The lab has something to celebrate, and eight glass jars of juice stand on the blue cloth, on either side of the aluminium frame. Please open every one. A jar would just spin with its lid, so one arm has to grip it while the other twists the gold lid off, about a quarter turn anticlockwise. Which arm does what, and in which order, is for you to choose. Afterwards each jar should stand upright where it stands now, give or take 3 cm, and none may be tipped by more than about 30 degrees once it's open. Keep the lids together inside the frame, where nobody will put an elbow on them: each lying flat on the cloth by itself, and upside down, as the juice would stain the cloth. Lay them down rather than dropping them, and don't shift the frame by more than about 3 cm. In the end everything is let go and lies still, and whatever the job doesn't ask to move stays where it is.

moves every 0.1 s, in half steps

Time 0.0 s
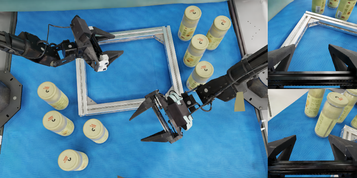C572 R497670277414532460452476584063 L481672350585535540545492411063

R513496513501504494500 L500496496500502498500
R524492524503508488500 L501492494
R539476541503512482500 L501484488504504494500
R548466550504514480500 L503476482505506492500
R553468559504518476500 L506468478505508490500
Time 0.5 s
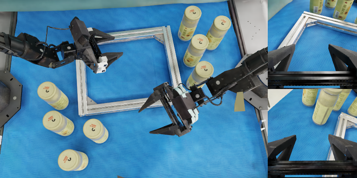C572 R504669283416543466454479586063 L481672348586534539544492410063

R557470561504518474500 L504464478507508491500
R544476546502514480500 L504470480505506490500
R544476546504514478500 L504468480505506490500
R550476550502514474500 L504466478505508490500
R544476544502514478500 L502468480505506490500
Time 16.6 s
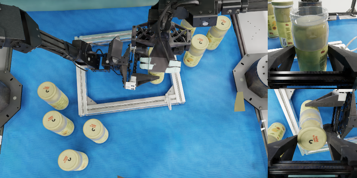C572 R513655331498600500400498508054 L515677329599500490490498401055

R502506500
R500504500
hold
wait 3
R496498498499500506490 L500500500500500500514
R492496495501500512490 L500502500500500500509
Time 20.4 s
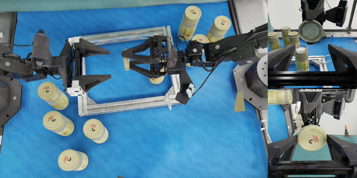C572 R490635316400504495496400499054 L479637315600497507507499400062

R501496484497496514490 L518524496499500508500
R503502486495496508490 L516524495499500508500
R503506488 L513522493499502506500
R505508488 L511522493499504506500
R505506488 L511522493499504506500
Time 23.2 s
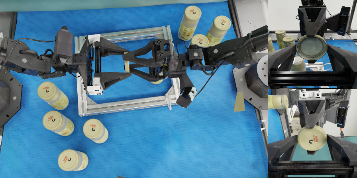C572 R490635314400499493501400501054 L492634314600500505505499400054

R500498504502502500510 L498498502498500500486
R502500504500502500507 L488498501500500500486
R506500502 L476496502
R524500502 L449512506499496510490
R540496503 L429526512496494520490
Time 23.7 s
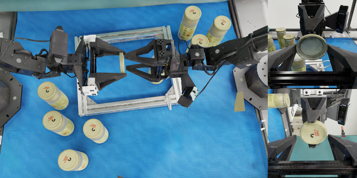C572 R492636314400500494500400501062 L487635314600503505505499400054

R538494501 L439524513497494518490
R546492502 L444538521494492526490
R556490505 L441554533491486537490
R542494504 L455542528494488528490
R536502505499500494500 L459548531494488530490
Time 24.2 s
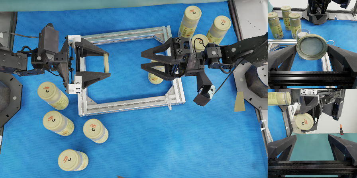C572 R502636315400500494500400501062 L477642317597523510511496401054

R536508507495502486500 L457558537493488536490
R535516513492504475500 L454572544492486546490
R531520517489506469500 L456574548492484546490
R524524520487508463500 L462570547492484546490
R520526522487508459500 L468566549492484544490
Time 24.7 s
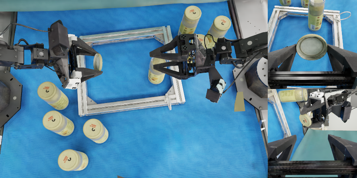C572 R509641317402522496478403509062 L469656325583553516522496402054

R512520523487510459500 L476564550492486544490
R504514522487512459500 L478564552490486543490
R502510522487512459500 L480562548486486545490
R500508520487512461500 L482558547482484543490
R496506522489514461500 L484556545484486543490
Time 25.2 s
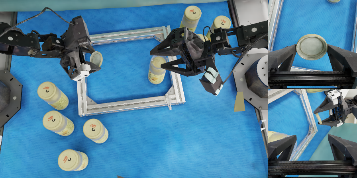C572 R512647321415552499449417521062 L465670334559579517531498405054

R496508522489514459500 L484554543486490543490
R494510520492512457500 L483552541486490545490
R494506520492514457500 L485546539486492543490
R494508520492514457500 L485542533484492543490
R495506518493514459500 L483538531484492543490
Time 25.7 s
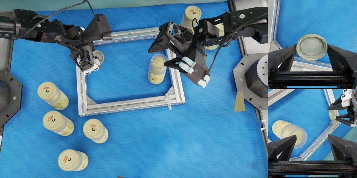C572 R512650325437578502427440532062 L463681340528595510536499407054

R496506520494516457500 L484536529484492543490
R497504518494516457500 L482534525485492541490
R497504516493516459500 L484528521487492533490
R499504516493516459500 L486526519490492527490
R501502514493516459500 L493524515495494516490
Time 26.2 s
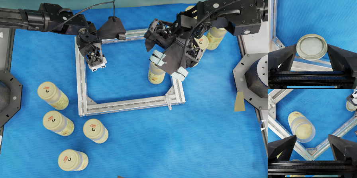C572 R513653328467594503416469544062 L460689343502600500539499408054

R501498512493516461500 L497520512498496506490
R499496510494510473500 L497512512
R499496506496508480500 L497510508
R499492506496510480500 L497510510
R499494506496510480500 L497512508
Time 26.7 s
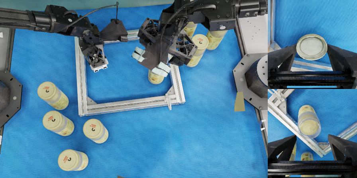C572 R515655329489599502415490552062 L461693344501600500540499408054

R501492506496510482500 L497510508
R501494506496510482500 L495512508
R500492504497506488500 L495508508
R496488504 L493504507
R494488501 L491500507
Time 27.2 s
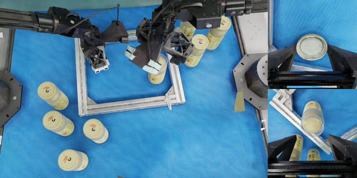C572 R516655330500600500417500556062 L461695344501600500540499408054

R494490501 L493496507
R494490501 L494498505
R494490501 L492498505
R496490502 L492498505
R498494502 L494498501
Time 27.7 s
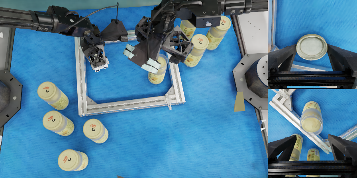C572 R515654330500600500418500557062 L461695345501600500541499409054

L498496498
L498496498
hold
L500496500
hold
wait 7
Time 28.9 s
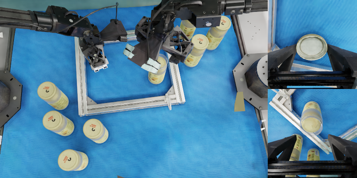C572 R515654330500600500418500557062 L460695345501600500541499409054

R500506498 L500500500500500500514
R504516496498500502500 L500498500500500500509
R506526495 L502498500500500500507
R508536495
R510544495 L504474500
